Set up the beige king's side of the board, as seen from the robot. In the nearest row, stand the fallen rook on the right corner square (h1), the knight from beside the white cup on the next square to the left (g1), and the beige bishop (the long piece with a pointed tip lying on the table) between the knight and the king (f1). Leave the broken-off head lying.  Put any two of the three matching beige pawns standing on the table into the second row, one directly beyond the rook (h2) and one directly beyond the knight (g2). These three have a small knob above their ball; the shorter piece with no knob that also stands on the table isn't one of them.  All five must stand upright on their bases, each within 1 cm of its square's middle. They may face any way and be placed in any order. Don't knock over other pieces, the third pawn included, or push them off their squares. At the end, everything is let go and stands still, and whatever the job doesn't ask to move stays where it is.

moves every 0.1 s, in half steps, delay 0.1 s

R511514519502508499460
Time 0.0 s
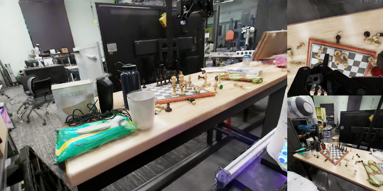C518 R552492399506600503408507462088e630439311

R522530536502514499460
R534544557503526498460
R543554573506536498471
R542548571508536497482
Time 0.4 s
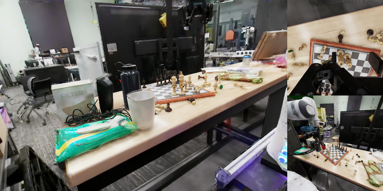C518 R554496403507600503405507468059e629438311

R542548571508538497492
R543548573509540496500
R541544569509540496500
R542546571510540497500
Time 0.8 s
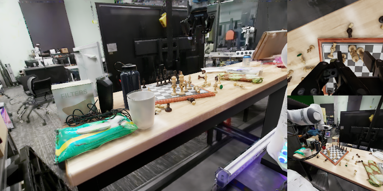C518 R560503413509600504401509486046e625437312

R544548574510542497500
R542546571510540497500
R543546573510540497500
R543548575510540497500
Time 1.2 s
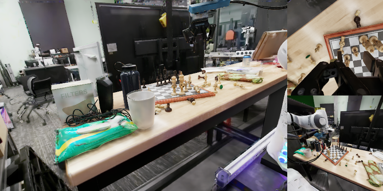C518 R565510422510599506401510506046e621435315

R539544570510538497500
R542546574510540497500
R543548575510542497500
R539544570509538499500
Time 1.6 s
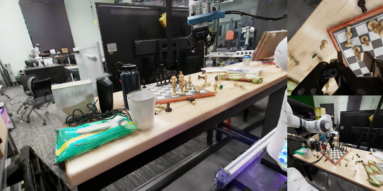C518 R571517432511599508404509525046e617433320

R540546572508540497500
R540548575509540496500
R538544572509538496500
R537544574509540496500
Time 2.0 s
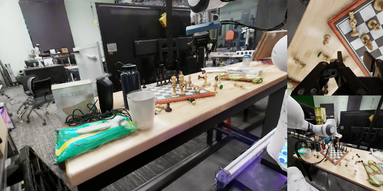C518 R577525442513599509410508543046e613431327

R537544577508540497500
R535540576508538497500
R535542578508540497500
R537546582506540495500
